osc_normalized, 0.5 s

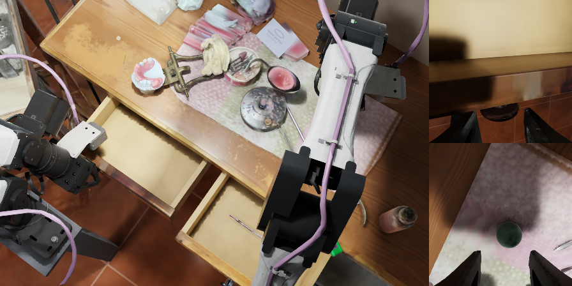R 495 -144 75, 16 -23 -96, -86 -50 -2, 38. L 124 198 -50, 16 -30 -94, -1 -95 31, 39. Camera 92 -133 887, 24 16 -96, 56 -83 0

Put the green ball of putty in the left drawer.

[-0.002, 0.000, -0.005, -0.002, 0.003, -0.001, 0.16, 0.000, 0.000, 0.000, 0.000, 0.000, 0.000, 0.15]
